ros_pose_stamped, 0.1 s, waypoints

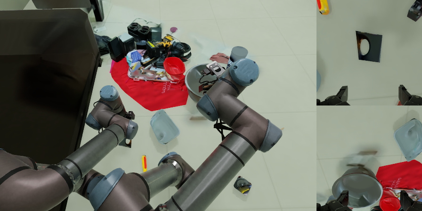R 369 -278 423, 47 -1 -88, 3 100 1, 88. L 392 180 131, 12 -2 -99, 6 100 -1, 87. Camera -135 -47 1066, 56 2 -83, 1 -100 -2
right_pose: {position: {x: 0.3691, y: -0.2781, z: 0.4230}, orientation: {x: 0.018, y: 0.970, z: 0.001, w: 0.242}}
right_gripper: {position: 0.0876}
left_pose: {position: {x: 0.3925, y: 0.1798, z: 0.1312}, orientation: {x: 0.031, y: 0.998, z: -0.006, w: 0.062}}
left_gripper: {position: 0.0871}

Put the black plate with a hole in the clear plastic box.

left_pose: {position: {x: 0.3525, y: 0.1774, z: 0.0512}, orientation: {x: 0.031, y: 0.999, z: -0.003, w: 0.012}}
